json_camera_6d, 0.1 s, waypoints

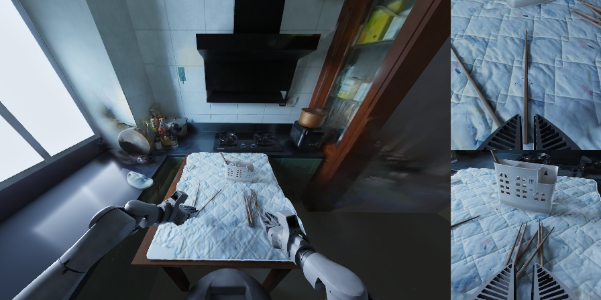R 181 305 587, -19 2 98, 97 -12 19, 20. L -164 330 684, 39 36 85, 80 33 -51, 14. Base. Camera 699, 0 -84 -55
{"right": {"position": [0.181, 0.305, 0.587], "rotation": [-0.123, -0.992, -0.002, 0.975, -0.121, 0.188], "gripper": 0.020}, "left": {"position": [-0.164, 0.330, 0.684], "rotation": [0.464, -0.871, 0.160, 0.797, 0.331, -0.505], "gripper": 0.014}, "base": [0.000, 0.000, 0.000]}

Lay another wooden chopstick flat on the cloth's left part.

{"right": {"position": [0.181, 0.305, 0.587], "rotation": [-0.117, -0.993, -0.002, 0.975, -0.115, 0.189], "gripper": 0.020}, "left": {"position": [-0.160, 0.338, 0.696], "rotation": [0.455, -0.876, 0.162, 0.803, 0.325, -0.499], "gripper": 0.020}, "base": [0.000, 0.000, 0.000]}
